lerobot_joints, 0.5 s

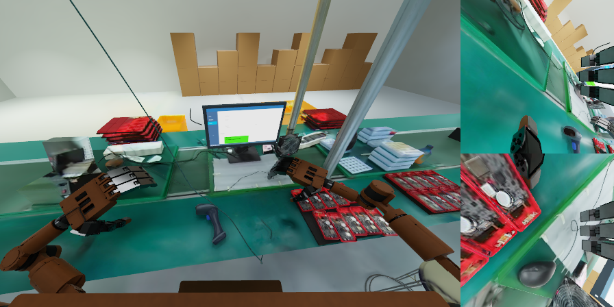R joints 136 -44 -133 -67 -25 -44 72, 585 -322 35, 4 -5 -100, -100 -2 -4, 114, tips -136 -29 146, -226 -162 111, -203 -194 107, -176 -221 94. L joints -91 -91 -157 92 -111 -114 -78, 440 424 116, 33 -1 -94, 94 1 33, 121, tips -132 38 143, -217 178 106, -191 208 105, -162 233 93. Torso joints 513. Base. Camera 83 -2 672, 79 0 -61, 0 -100 0
{"right_j1.pos": 136.4, "right_j2.pos": -44.2, "right_j3.pos": -132.7, "right_j4.pos": -67.0, "right_j5.pos": -25.3, "right_j6.pos": -43.9, "right_j7.pos": 71.6, "right_grip.pos": 100, "right_thumb_x.pos": -136.1, "right_thumb_y.pos": -29.1, "right_thumb_z.pos": 146.0, "right_index_x.pos": -225.8, "right_index_y.pos": -161.8, "right_index_z.pos": 110.8, "right_middle_x.pos": -203.3, "right_middle_y.pos": -194.2, "right_middle_z.pos": 106.6, "right_ring_x.pos": -176.5, "right_ring_y.pos": -221.0, "right_ring_z.pos": 93.5, "left_j1.pos": -90.7, "left_j2.pos": -91.2, "left_j3.pos": -157.3, "left_j4.pos": 91.9, "left_j5.pos": -110.5, "left_j6.pos": -114.5, "left_j7.pos": -77.8, "left_grip.pos": 100, "left_thumb_x.pos": -131.5, "left_thumb_y.pos": 37.7, "left_thumb_z.pos": 143.2, "left_index_x.pos": -217.0, "left_index_y.pos": 178.3, "left_index_z.pos": 105.9, "left_middle_x.pos": -190.9, "left_middle_y.pos": 208.3, "left_middle_z.pos": 105.3, "left_ring_x.pos": -161.7, "left_ring_y.pos": 233.0, "left_ring_z.pos": 93.3, "t1.pos": 513.0, "forward.pos": 0.0, "left.pos": 0.0, "turn_left.pos": 0.0}

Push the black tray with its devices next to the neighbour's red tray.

{"right_j1.pos": 136.7, "right_j2.pos": -43.4, "right_j3.pos": -130.2, "right_j4.pos": -64.3, "right_j5.pos": -26.9, "right_j6.pos": -47.4, "right_j7.pos": 73.1, "right_grip.pos": 100, "right_thumb_x.pos": -134.4, "right_thumb_y.pos": -29.5, "right_thumb_z.pos": 146.3, "right_index_x.pos": -225.1, "right_index_y.pos": -161.5, "right_index_z.pos": 111.5, "right_middle_x.pos": -202.7, "right_middle_y.pos": -193.8, "right_middle_z.pos": 107.1, "right_ring_x.pos": -175.7, "right_ring_y.pos": -220.4, "right_ring_z.pos": 94.2, "left_j1.pos": -90.7, "left_j2.pos": -91.2, "left_j3.pos": -157.3, "left_j4.pos": 91.9, "left_j5.pos": -110.5, "left_j6.pos": -114.5, "left_j7.pos": -77.8, "left_grip.pos": 100, "left_thumb_x.pos": -131.5, "left_thumb_y.pos": 37.7, "left_thumb_z.pos": 143.2, "left_index_x.pos": -216.5, "left_index_y.pos": 177.9, "left_index_z.pos": 106.4, "left_middle_x.pos": -190.6, "left_middle_y.pos": 208.1, "left_middle_z.pos": 105.6, "left_ring_x.pos": -161.4, "left_ring_y.pos": 232.8, "left_ring_z.pos": 93.6, "t1.pos": 513.0, "forward.pos": 0.0, "left.pos": 0.0, "turn_left.pos": 0.0}
